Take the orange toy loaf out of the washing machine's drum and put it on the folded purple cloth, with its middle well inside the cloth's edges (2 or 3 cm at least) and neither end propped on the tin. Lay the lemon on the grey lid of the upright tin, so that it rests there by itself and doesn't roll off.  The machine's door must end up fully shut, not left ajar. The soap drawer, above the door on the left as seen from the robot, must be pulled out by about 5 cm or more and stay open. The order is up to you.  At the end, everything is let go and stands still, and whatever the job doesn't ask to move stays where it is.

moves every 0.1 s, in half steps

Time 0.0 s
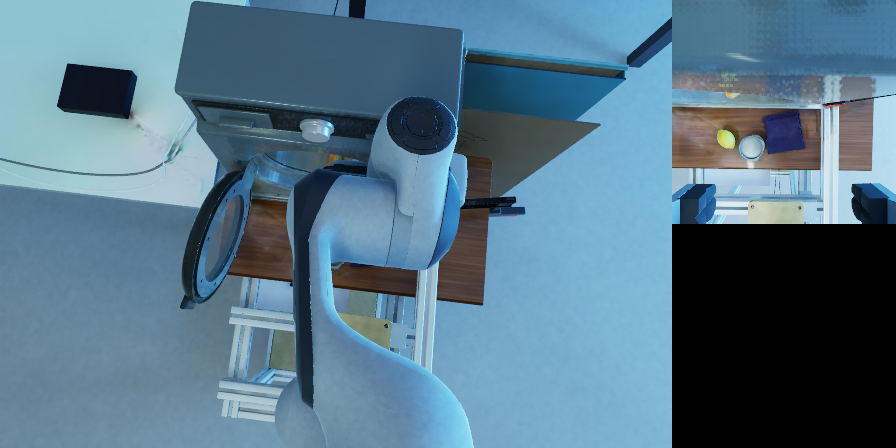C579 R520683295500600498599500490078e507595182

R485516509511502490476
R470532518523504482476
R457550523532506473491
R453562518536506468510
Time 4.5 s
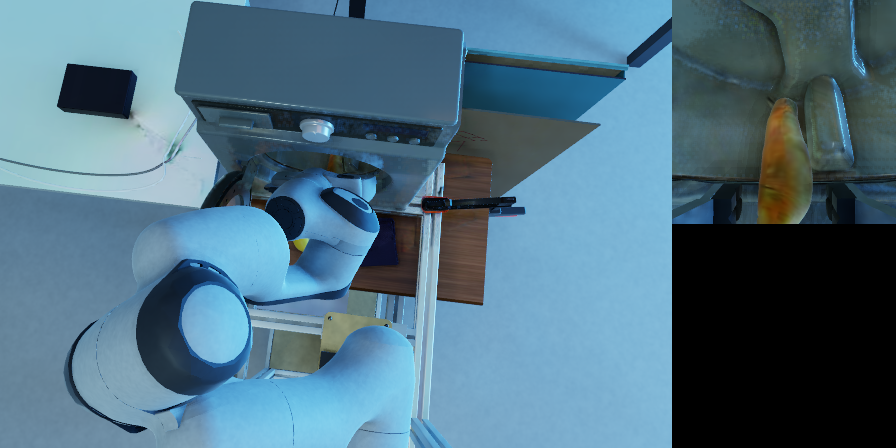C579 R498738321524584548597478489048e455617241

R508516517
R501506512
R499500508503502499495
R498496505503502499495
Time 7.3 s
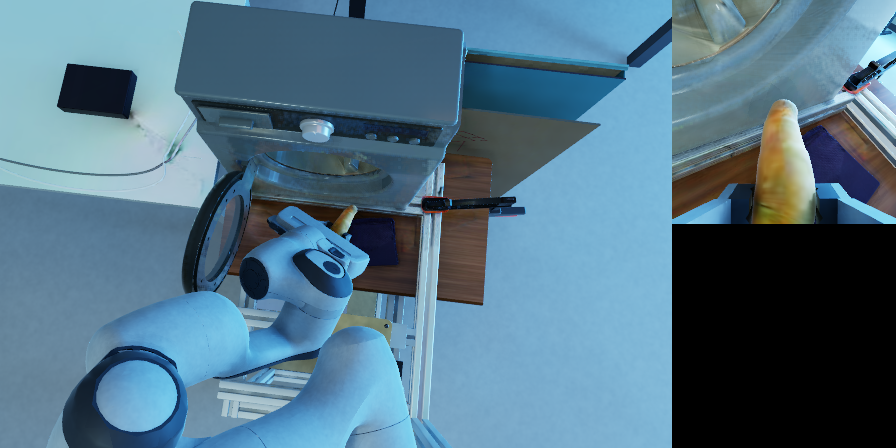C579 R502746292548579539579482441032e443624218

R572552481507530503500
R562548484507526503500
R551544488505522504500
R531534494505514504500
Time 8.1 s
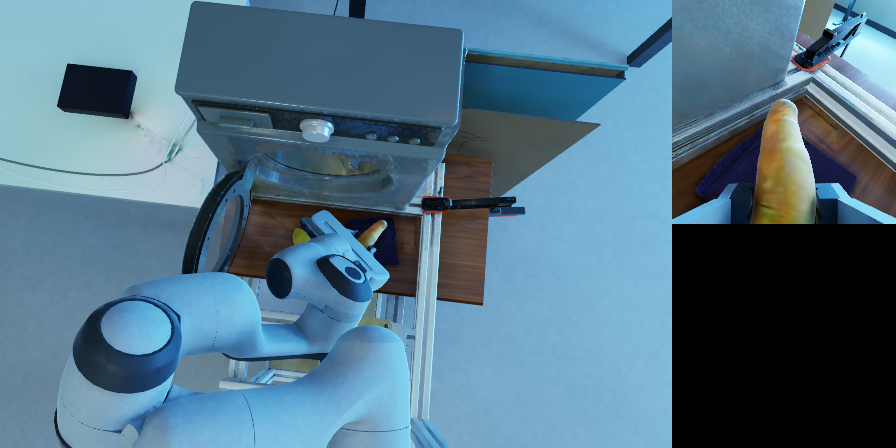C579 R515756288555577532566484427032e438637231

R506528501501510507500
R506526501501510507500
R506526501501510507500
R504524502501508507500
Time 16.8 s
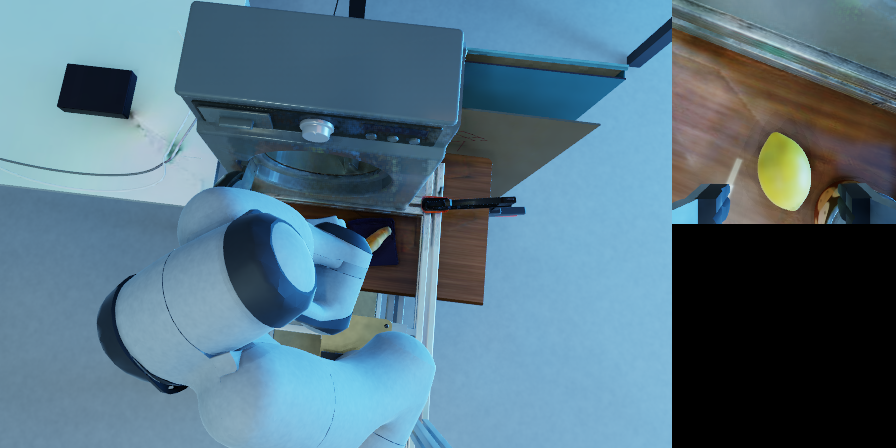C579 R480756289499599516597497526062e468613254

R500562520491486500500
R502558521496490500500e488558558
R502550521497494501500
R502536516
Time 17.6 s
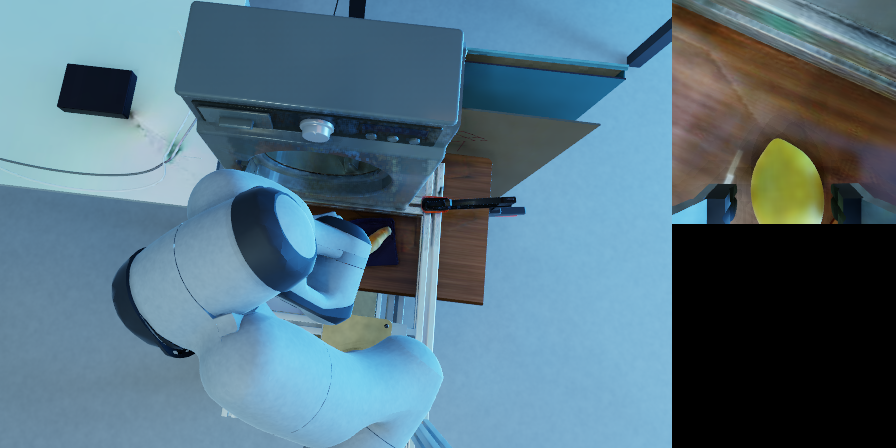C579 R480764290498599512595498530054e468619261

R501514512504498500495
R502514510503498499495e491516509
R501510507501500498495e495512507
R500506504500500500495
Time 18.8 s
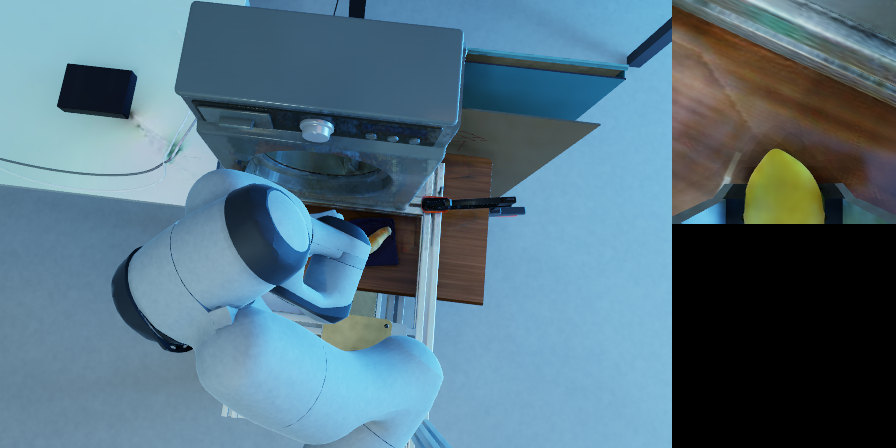C579 R480766292499599513595497531037e467621262

R514444502505510502500
R541426505510524502500
R563416502514534504500
R566432475508534501500
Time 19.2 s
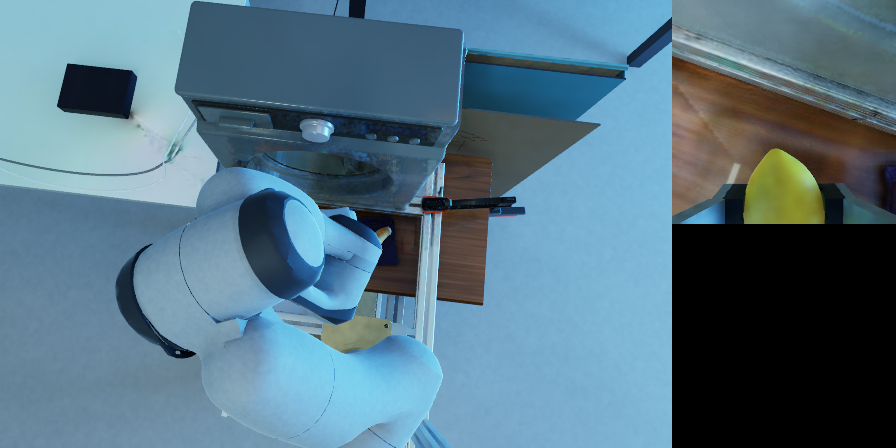C579 R487758295500598519598496520037e471617260

R557452451501526503500
R542470440496518500500e539458476
R531480446495514502500e534466482
R522484455496510500500
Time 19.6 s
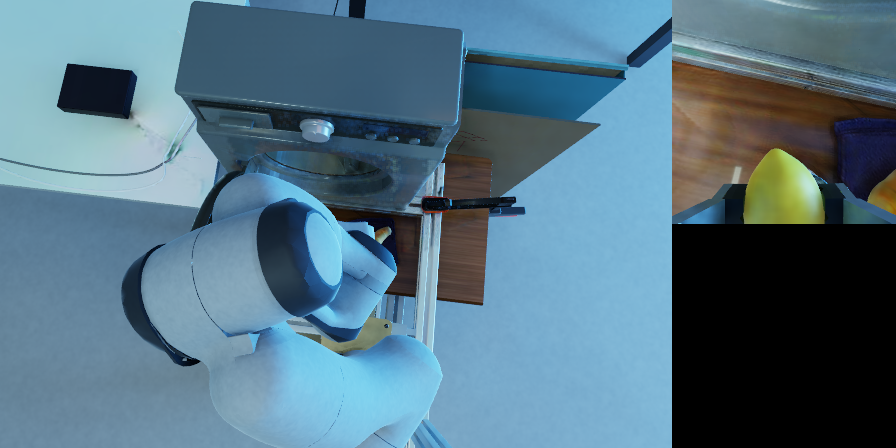C579 R494755288502598517600496508037e474612258

R519484467497506501500
R512492477496504500500
R507498484
R506504487496502500500
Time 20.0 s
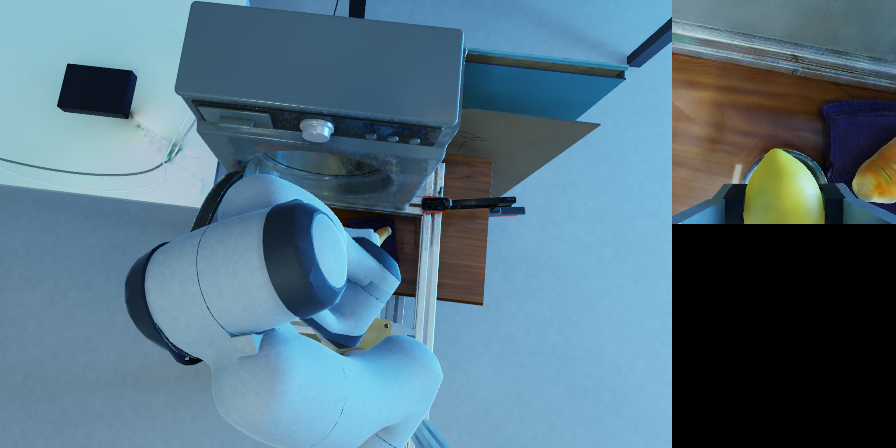C579 R497755286503599516600496505037e475612258

R504508486494502499500
R504514486493502497500
R504516486493500497500
R501512492
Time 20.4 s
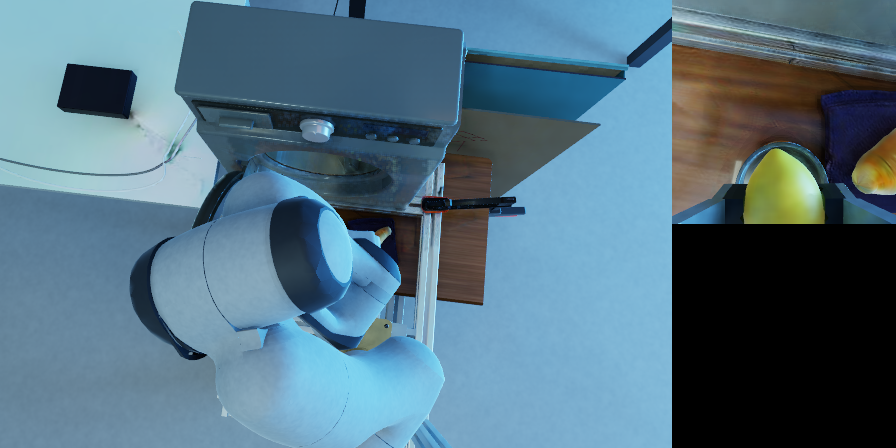C579 R497756284504599513600496504037e476612259

R500508496
R501508498
R501506498
R501506498
R501506498
R500506500
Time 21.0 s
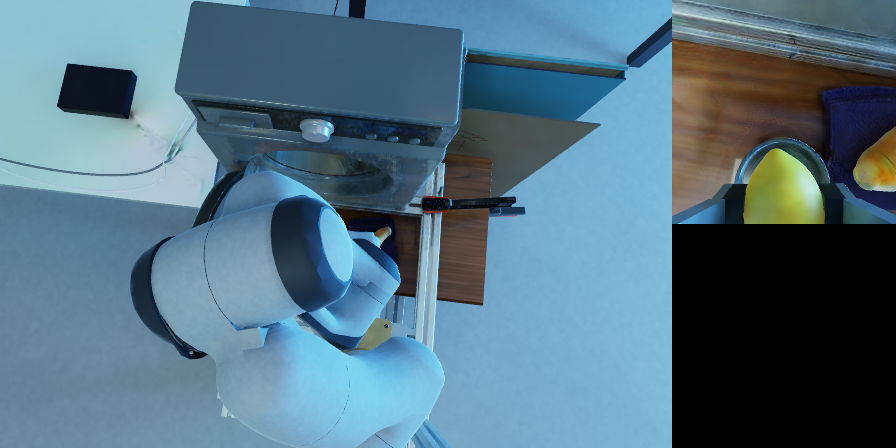C579 R497757283504599512600495504037e476612259

R500504500
hold
hold
hold
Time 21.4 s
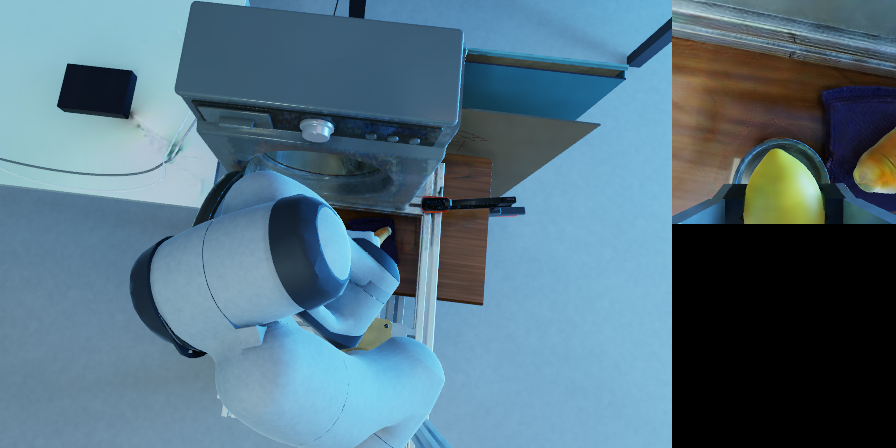C579 R497757284505599512600495505037e476613260

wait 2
R499506502
R499512502
R498514504
R500514504
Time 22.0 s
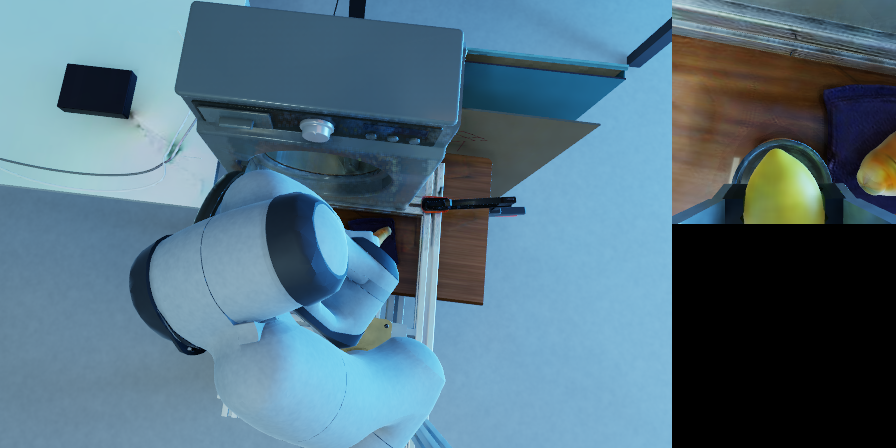C579 R497759284505599511600494505037e475614260

R501510503
R501504503e504506511
R499502502501502503528e506502507
R499502502501500503528
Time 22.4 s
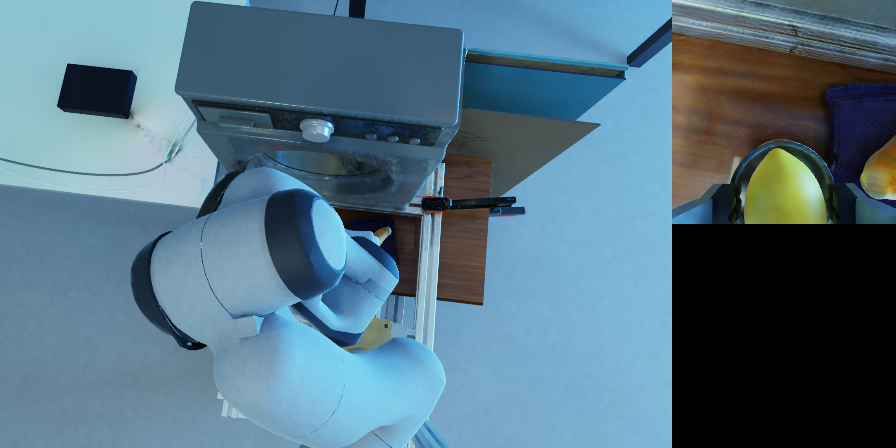C579 R497759284505599511600495504058e475615262

R499500502502500501517
hold
hold
hold
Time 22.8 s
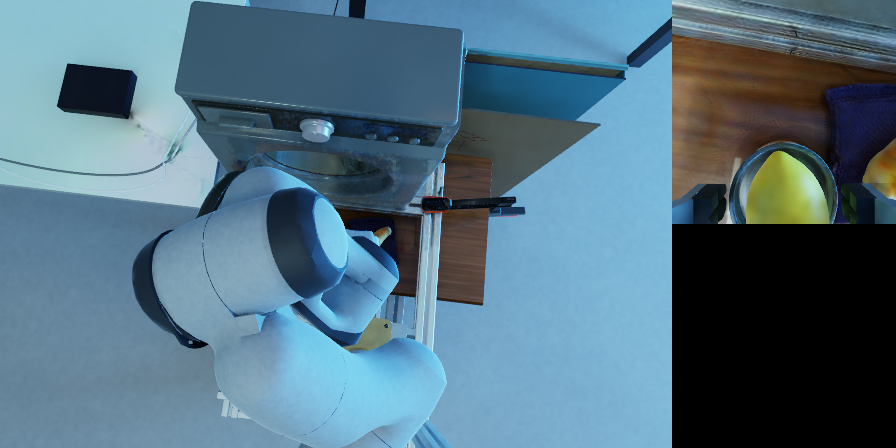C579 R497760284504599511600495503066e475615262

hold
hold
R500466496
R499434493
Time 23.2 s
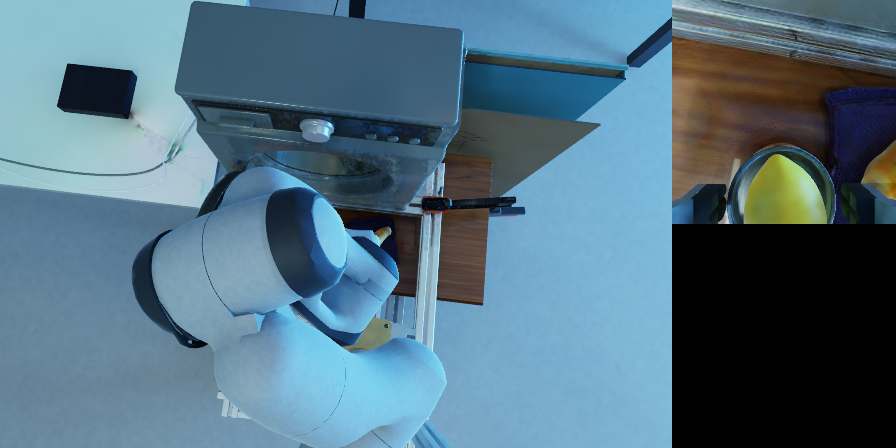C579 R498759285505599512600494504066e475614261

R498424514508506492500
R493420532515512485500
R485430544522518479500
R481446544526520472500
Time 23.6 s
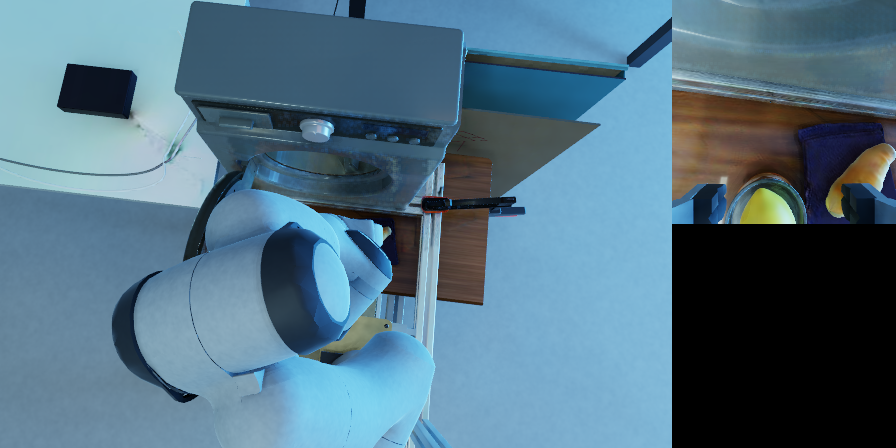C579 R499749293515597521599485497066e474606248

R486444537526524470495
R495438535530528467495
R506414531532532468495
R511394525533536469495
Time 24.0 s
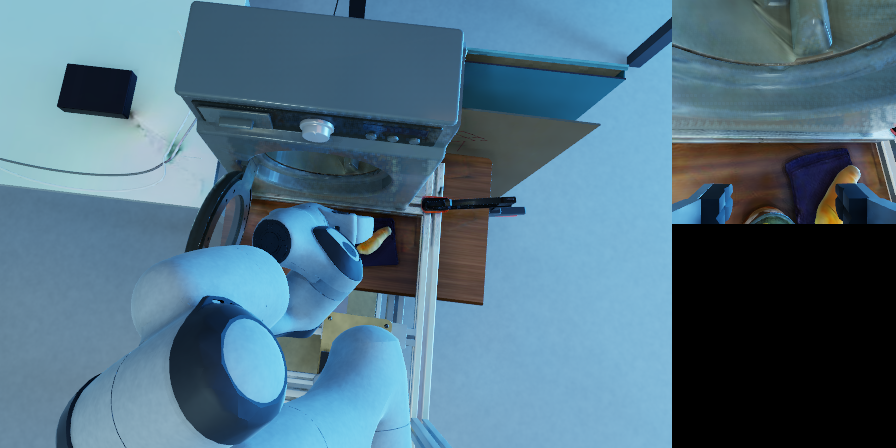C579 R497739299533589532594471482055e464605227

R510370513531538474495
R505354502529538478495
R496346489526536485495e555494286
R491342481525534489495e567508294
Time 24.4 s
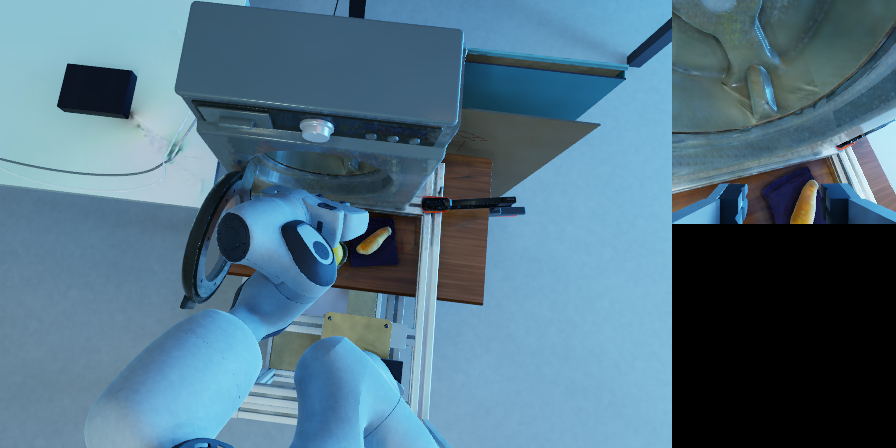C579 R497717302548580537586465463043e465605198

R479346473522532494495
R470350469521528498495
R450358469518524499495
R436364467516522498495
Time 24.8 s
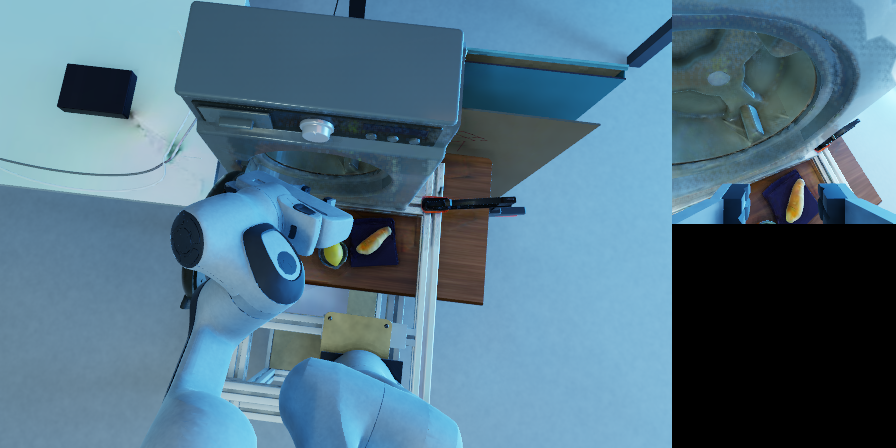C579 R490695299553576538581469450032e476608174

R429394467512518499495
R429420468507516499495
R431442469503514499495
R453466477500512500495
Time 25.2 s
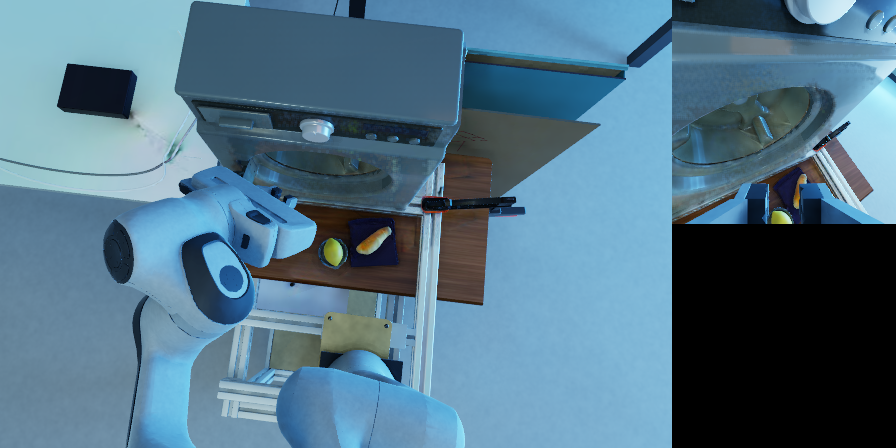C579 R478681295554573540579471446021e480614163

R450478476500510500495
R442486472498510499495
R429486468499510497495
R440488471499510497495
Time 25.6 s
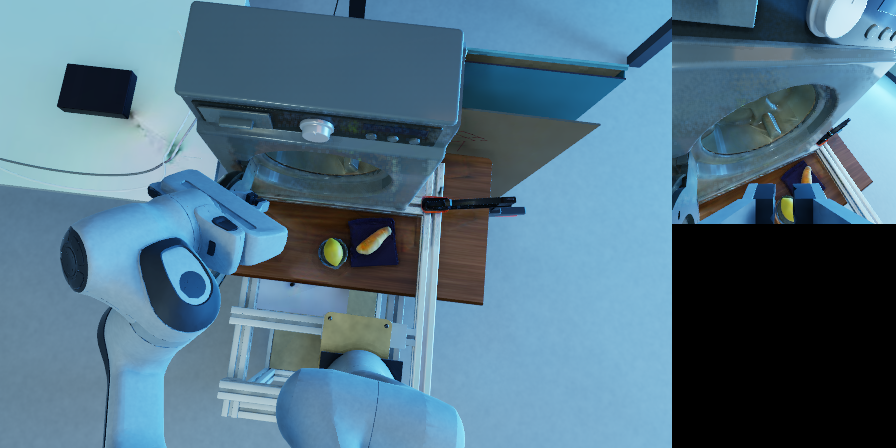C579 R468678293555573541579471445006e480615162

R435490474499508497495
R433494475498508499496
R424496473496508498495
R440500478496508498500
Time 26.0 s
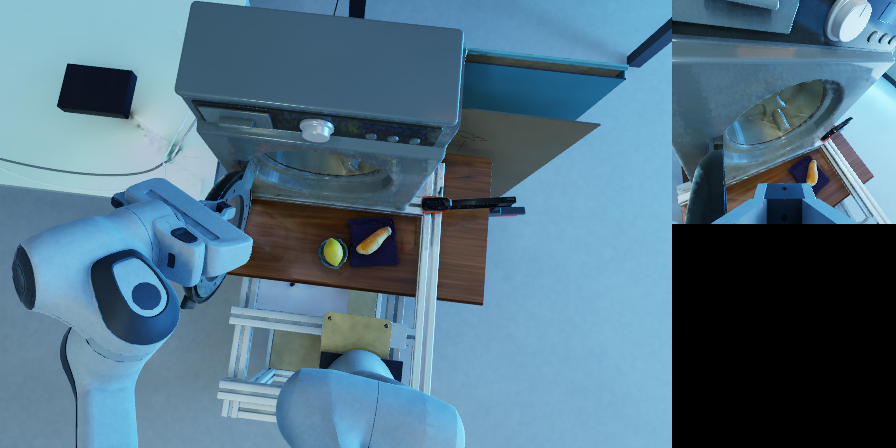C579 R456676289556572542579471446000e479616161

R435508489495508498500
R432516501495508498500
R426522509493510497508
R439520510492510499500
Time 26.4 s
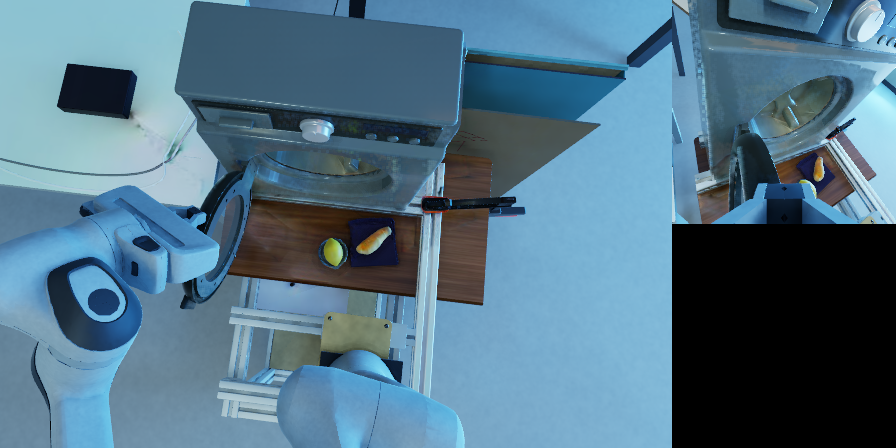C579 R445677288557570544579469447000e475616163

R456530511492510499500
R474536510491510500500
R486540507492510499500
R490538507492510499500
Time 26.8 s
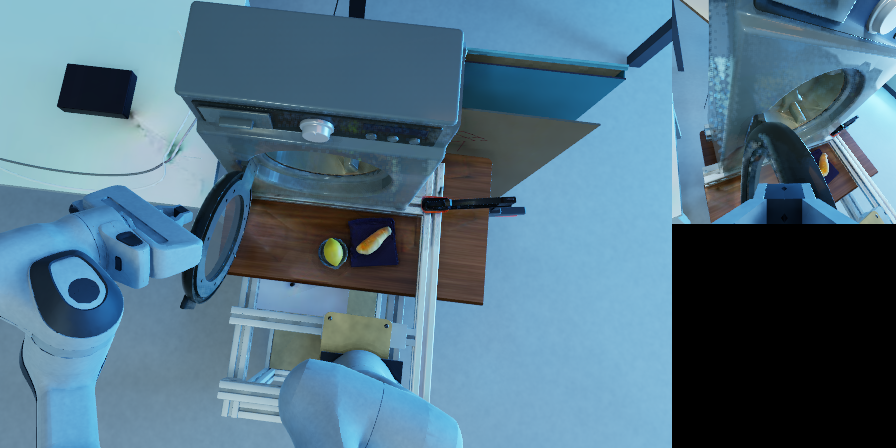C579 R440682289559569542578466448000e470616168

R491532505494510499500
R493524506495510502500
R493520506495508502500
R493518506495508502500
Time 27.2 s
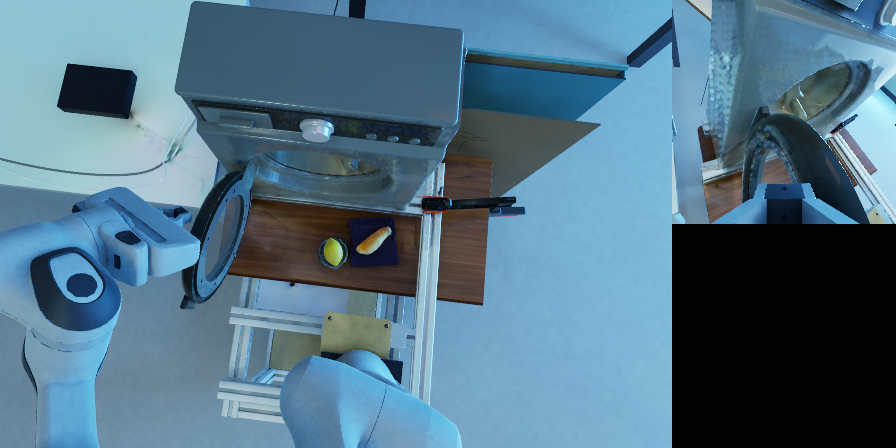C579 R439686289560569541577463448000e468616170

R493520506495508502500
R493520506497508503500
R496514505497508503500
R498508504498508505500
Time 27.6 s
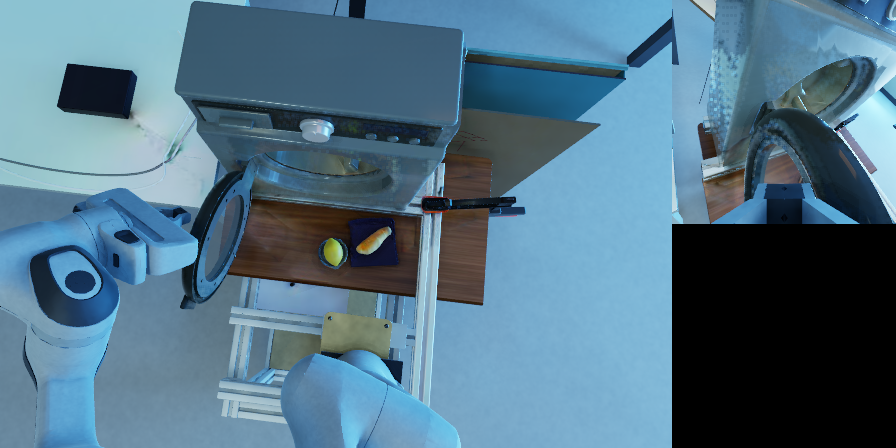C579 R437688290561568540577462448000e466616172

R501504503498508505500
R501502503498508505500
R501502503498508505500
R501502503498508505500
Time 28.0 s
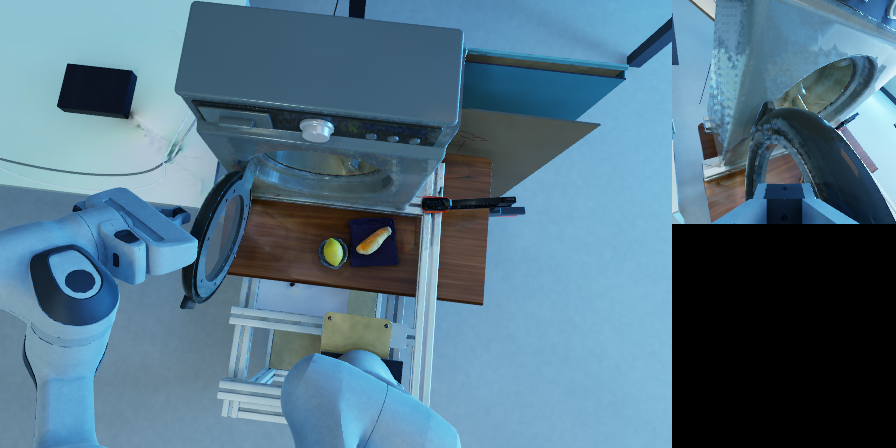C579 R437689290561569540577463447000e466615172

R502502501496506505500
R504500502497504503500
hold
R504496500
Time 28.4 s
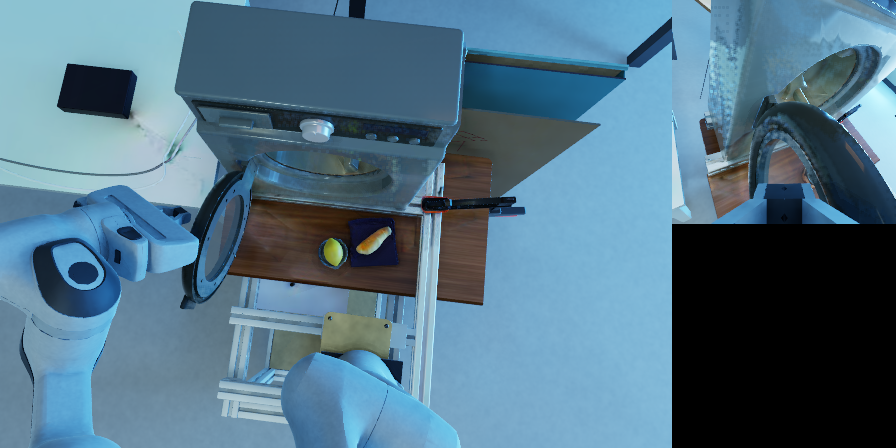C579 R437690290559572536576464446000e467613175

R504494500
R504492500502500495500
R503494499502500495500
R503496499
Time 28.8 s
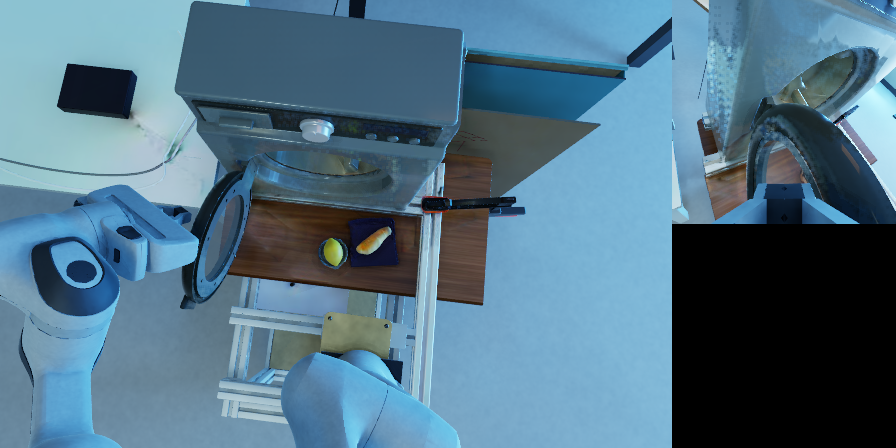C579 R437689290560571536576463446000e467612176

hold
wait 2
R511504494
R524508491500500496500
R551508479497498492500
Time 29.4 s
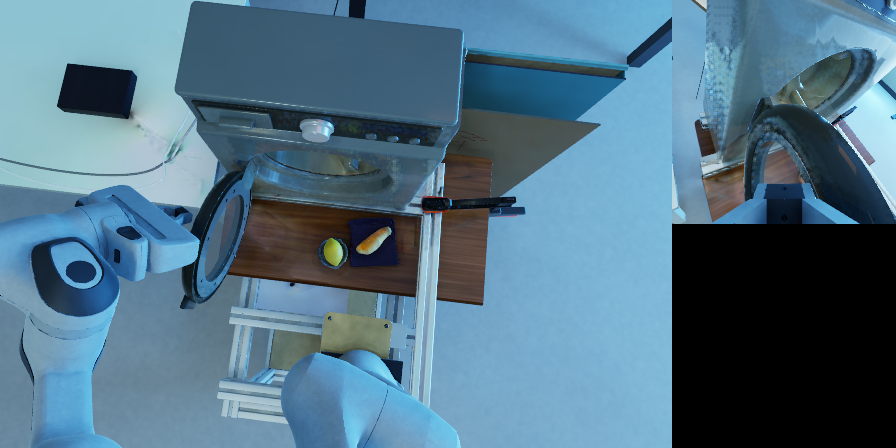C579 R439689290561570536575462446000e468612175

R575508468495496491500
R574506467497494492500
R584504469496490494500
R591504477497488497500
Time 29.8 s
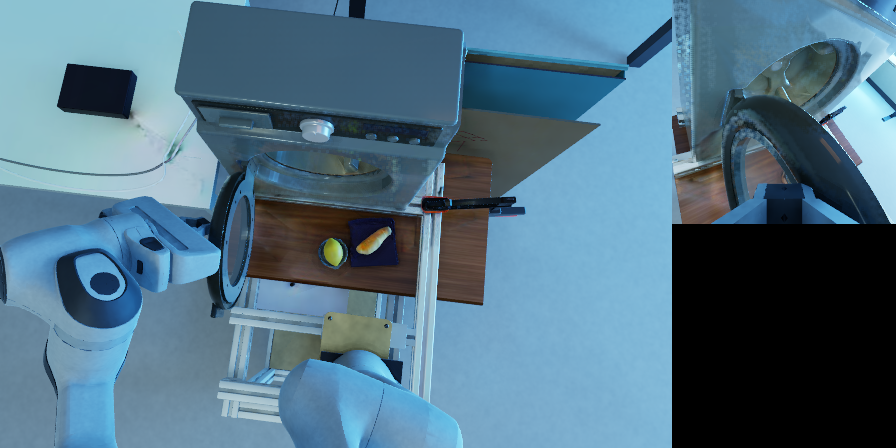C579 R448690285564569534574458447000e473611171

R585502485499488497500
R593500497502486501500
R598498506504482502500
R590496509504482502500
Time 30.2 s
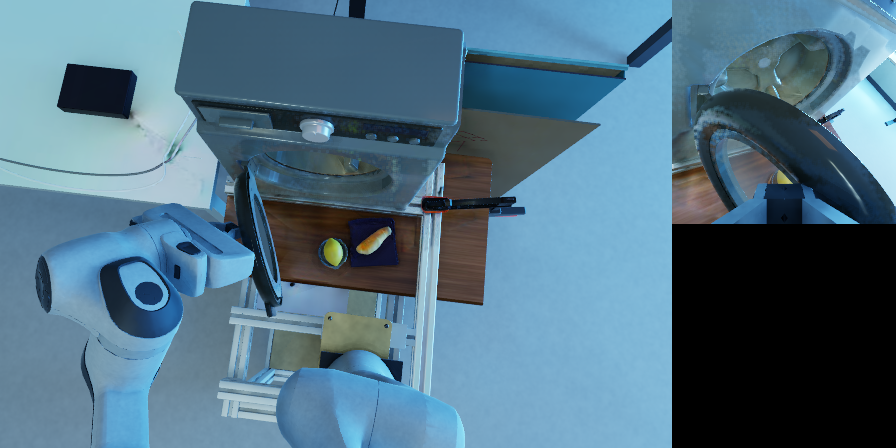C579 R460691284562570536576458451000e480611167

R594494520505482504500
R594494529507482505500
R583492530507482505500
R583492539507480505500
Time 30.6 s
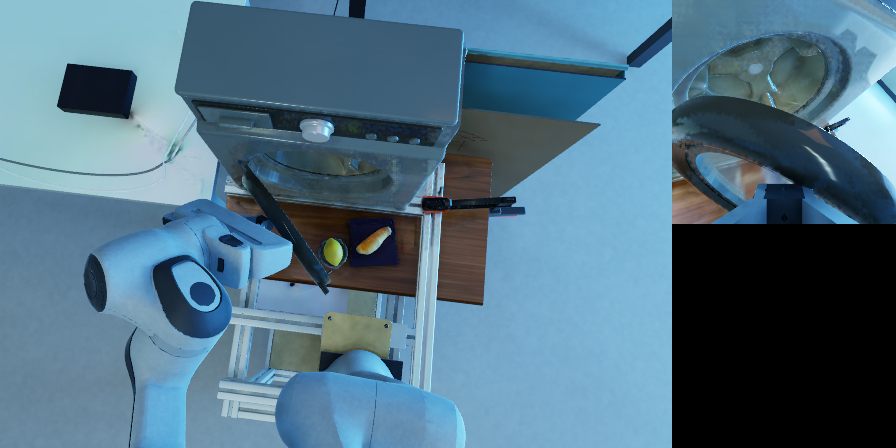C579 R472691288557572540580461455000e483612164

R580492546506480507500
R571492547506482507500
R565492551508484508500
R556492551508484506500
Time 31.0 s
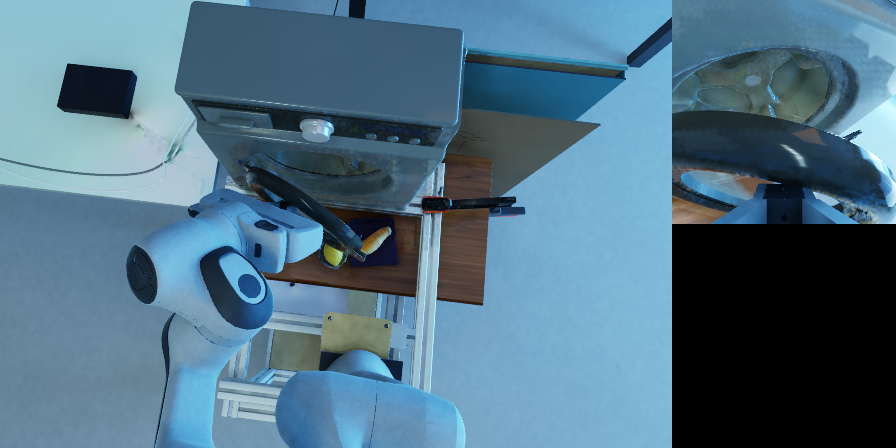C579 R481691294551573546585465461000e483611165

R546492549507486505500
R540492542505488504500
R529494533502490505500
R522496529502490505500
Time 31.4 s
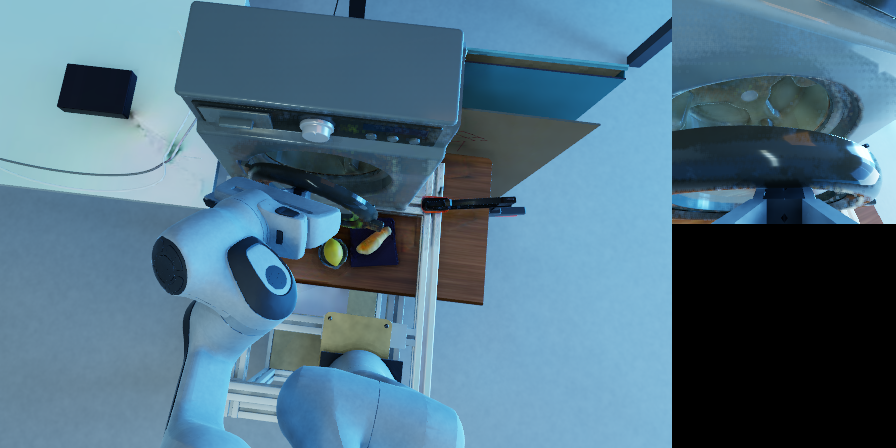C579 R486690300548572550587468464000e480610167

R517500525502490505500
R517500525502492505500
R517500525502492505500
R517500525502492505500
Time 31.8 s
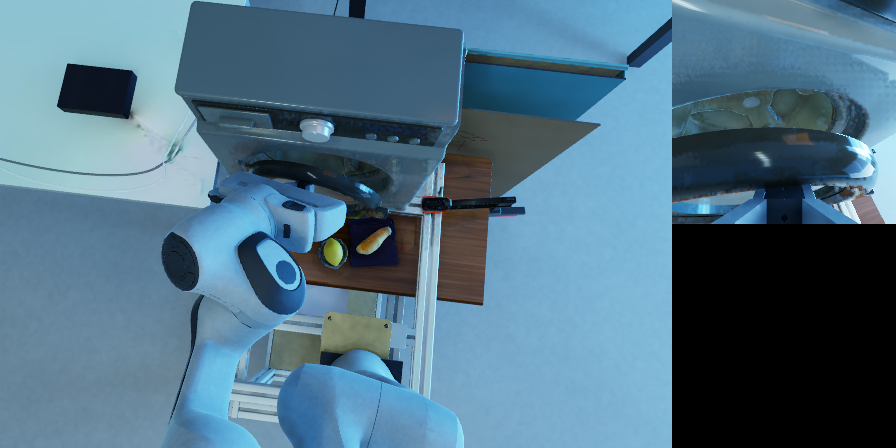C579 R487690302545572552589469465000e479609170

R517500525502492505500
R515500520500492504500
R513500515500494504500
R510500511499494502500
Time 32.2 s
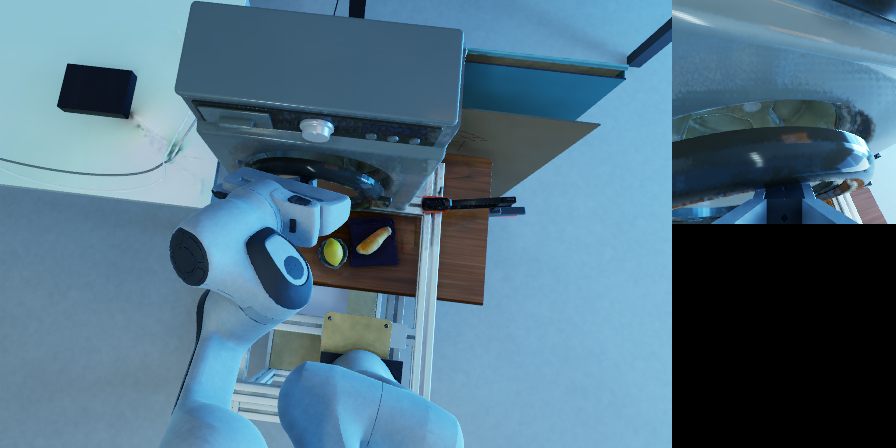C579 R488690304544573553589471466000e478608172

R509498509
R508498508
R508498508
R508498508
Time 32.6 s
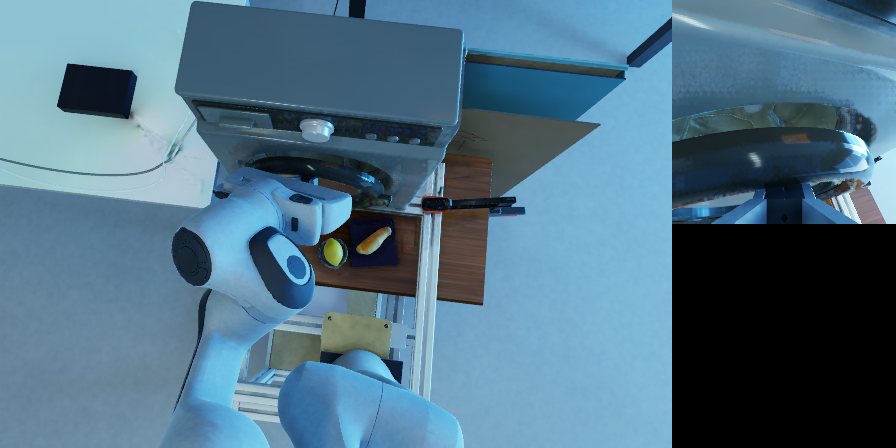C579 R488690305543573553590471468000e478608172

R507500505
R504500502
hold
hold
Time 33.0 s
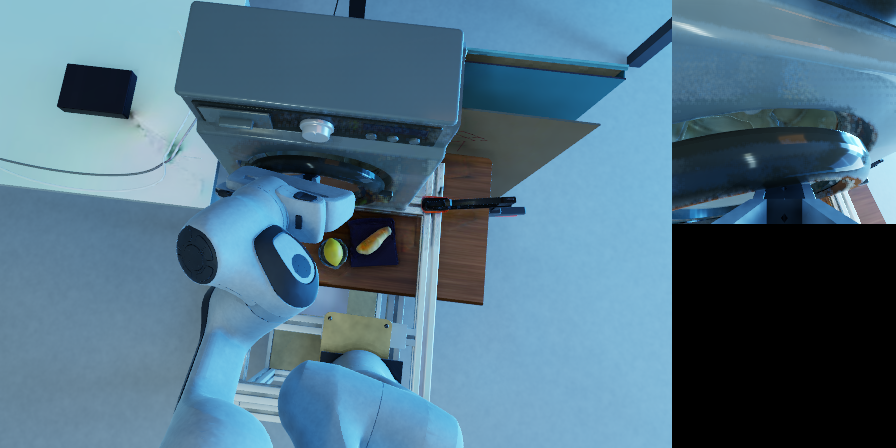C579 R489690305542573554590471468000e478607173

R499500502
hold
R500500504
R499500506
R499500506
R499500508
R499500508
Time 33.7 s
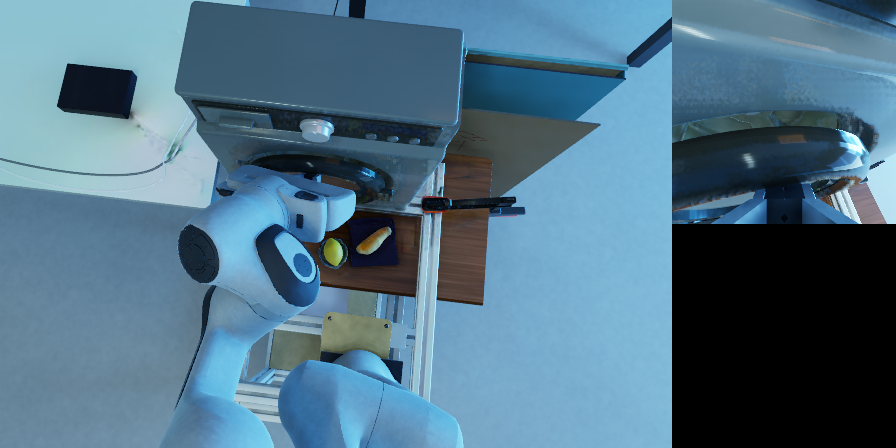C579 R489690306542573554591471469000e478607173

R500500500
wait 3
R476472489507494503500
R453446477516490507500
R424410484527482512540
R406384489538478517540
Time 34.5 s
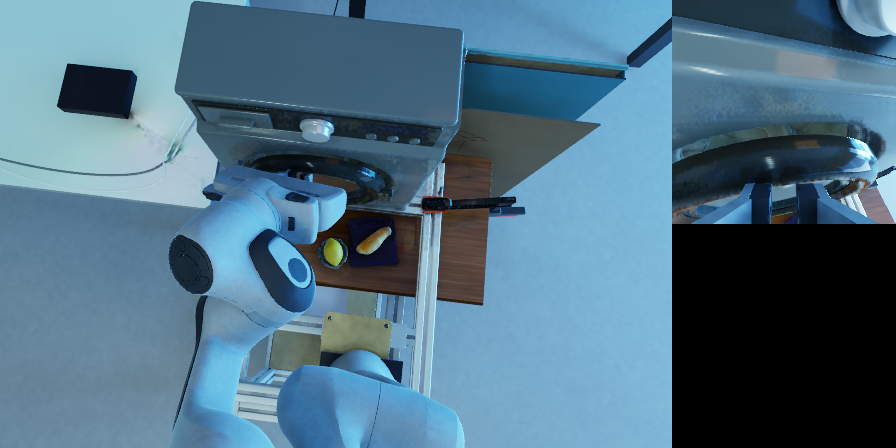C579 R483684305535572561594477474024e482608169

R400366498546478520540
R403362503548478521536
R404362504549480524523
R406364504545480527507
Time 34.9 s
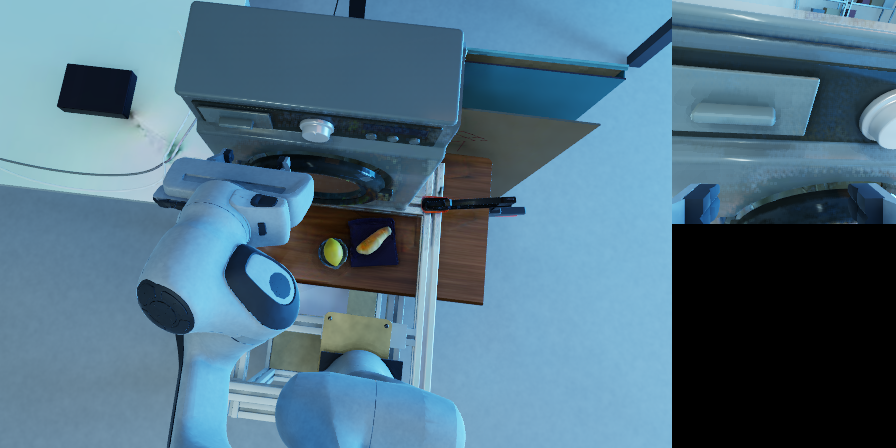C579 R468665308518558579598491484073e486613161

R435404498532488521500
R462442492518494514500
R483472488509500510500
R490486487505502509500
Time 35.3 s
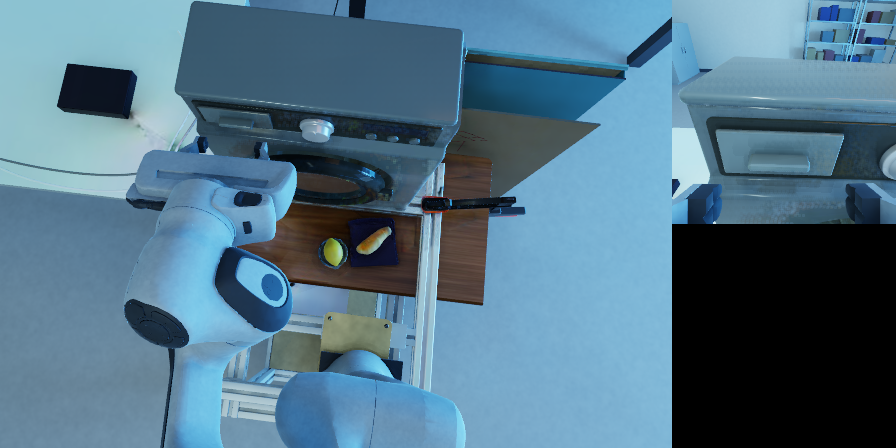C579 R463657309511551585599497489071e486614159

R490488487503502508500
R491490485503504508500
R492490488504502506500
R496492489
